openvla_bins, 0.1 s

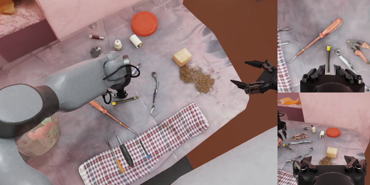R 348 -72 928, -64 -31 71, 64 -72 26, 89. L -70 9 1080, 2 32 95, -27 -91 31, 25. Camera 1110, 0 -33 -95

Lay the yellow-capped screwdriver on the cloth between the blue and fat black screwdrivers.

128 128 128 128 128 128 255 129 133 140 128 128 128 78
